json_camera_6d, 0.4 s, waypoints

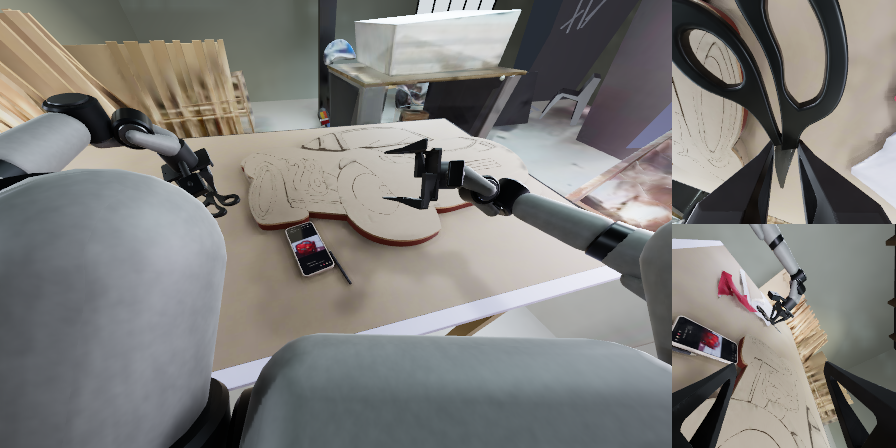R 111 -101 444, -100 0 1, 0 -98 -20, 89. L -329 -86 555, 10 55 83, -84 49 -23, 23. Base. Camera 442, 1 -69 -72
{"right": {"position": [0.111, -0.101, 0.444], "rotation": [-0.008, 0.195, -0.981, -0.001, -0.981, -0.195], "gripper": 0.089}, "left": {"position": [-0.329, -0.086, 0.555], "rotation": [0.537, 0.674, -0.508, -0.838, 0.494, -0.231], "gripper": 0.023}, "base": [0.000, 0.000, 0.000]}

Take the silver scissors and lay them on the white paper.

{"right": {"position": [0.114, -0.097, 0.433], "rotation": [-0.007, 0.198, -0.980, 0.002, -0.980, -0.198], "gripper": 0.090}, "left": {"position": [-0.405, -0.080, 0.590], "rotation": [0.490, 0.769, -0.410, -0.861, 0.355, -0.364], "gripper": 0.000}, "base": [0.000, 0.000, 0.000]}
